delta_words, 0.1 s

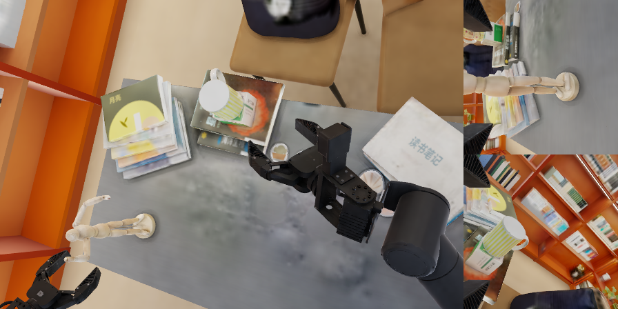R -242 740 163, -70 29 65, 67 60 44, 108. L -748 799 -113, 26 70 67, -95 5 31, 108. Camera 1022, -40 91 14, 91 40 0

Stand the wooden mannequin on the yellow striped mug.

R right 0 tipaway 0 close 1 L left 10 up 13 away 13 tipaway 3 tipleft 2
